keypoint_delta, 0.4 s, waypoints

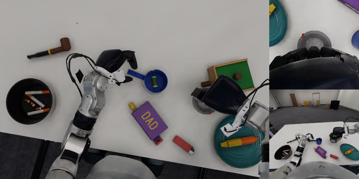R 213 625 30, 1 100 -9, -91 5 41, 23, tips -19 64 119, -20 103 119, -53 46 56. L -8 705 128, 62 74 -27, 38 2 93, 28, tips 8 66 124, 13 109 122, 51 52 62. Camera 751, 0 99 10, 100 0 0

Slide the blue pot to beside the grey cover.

R500500500478501509520499491t500501500i500500500 L506521498503500506498500495t500501500i500500500
